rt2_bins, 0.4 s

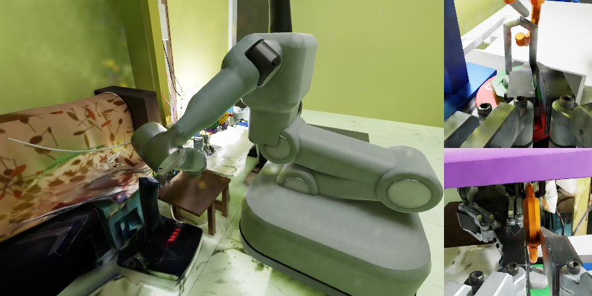R 350 -90 107, 3 100 -9, 100 -3 -1, 11. L 343 -60 61, 35 -92 -17, -93 -36 1, 5. Camera -223 800 567, 44 -77 -46, -87 -49 -1

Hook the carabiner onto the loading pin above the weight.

0 128 130 131 136 127 128 255 128 128 128 128 128 128 255
